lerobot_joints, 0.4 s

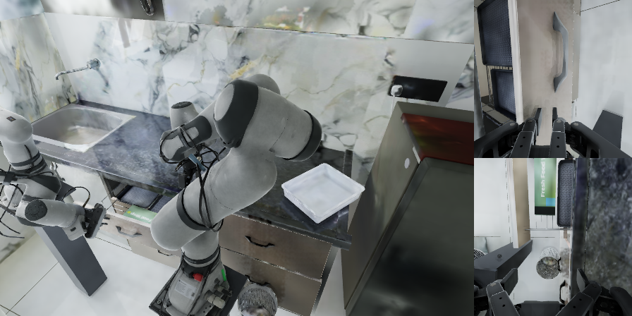R joints 85 -41 -52 -166 -42 129 -27, 238 -259 159, 0 -1 -100, 99 14 -1, 89. L joints -1 -69 -127 -142 -58 144 5, 33 103 -49, 57 9 -81, -81 -11 -58, 20. Camera -370 -802 896, 70 39 -60, 48 -87 -1
{"right_j1.pos": 85.2, "right_j2.pos": -40.7, "right_j3.pos": -52.2, "right_j4.pos": -166.4, "right_j5.pos": -42.4, "right_j6.pos": 129.4, "right_j7.pos": -27.4, "right_grip.pos": 100, "left_j1.pos": -0.7, "left_j2.pos": -68.7, "left_j3.pos": -127.3, "left_j4.pos": -142.3, "left_j5.pos": -58.3, "left_j6.pos": 144.0, "left_j7.pos": 5.2, "left_grip.pos": 22}

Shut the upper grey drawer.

{"right_j1.pos": 85.2, "right_j2.pos": -40.7, "right_j3.pos": -52.2, "right_j4.pos": -166.5, "right_j5.pos": -42.4, "right_j6.pos": 129.4, "right_j7.pos": -27.4, "right_grip.pos": 100, "left_j1.pos": 8.5, "left_j2.pos": -67.2, "left_j3.pos": -130.5, "left_j4.pos": -146.4, "left_j5.pos": -66.0, "left_j6.pos": 153.6, "left_j7.pos": 18.5, "left_grip.pos": 23}
